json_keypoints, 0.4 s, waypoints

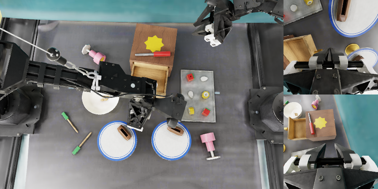R 247 -163 165, 13 63 -77, 98 -22 -2, 29. L -14 0 80, -2 -8 -100, -95 30 0, 0. Camera -173 1 787, 29 1 -96, 3 -100 -1
{"right": {"points": [231.7, -238.5, 256.9, 222.7, -157.5, 165.5, 270.7, -168.3, 164.5]}, "left": {"points": [-11.2, 10.0, 199.6, -23.6, 3.4, 80.0, -4.5, -2.5, 80.0]}}

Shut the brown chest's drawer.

{"right": {"points": [231.4, -238.7, 256.6, 222.4, -157.6, 165.2, 270.7, -168.5, 164.2]}, "left": {"points": [-5.3, 10.7, 198.5, -17.6, 4.4, 78.9, 1.5, -1.5, 78.9]}}
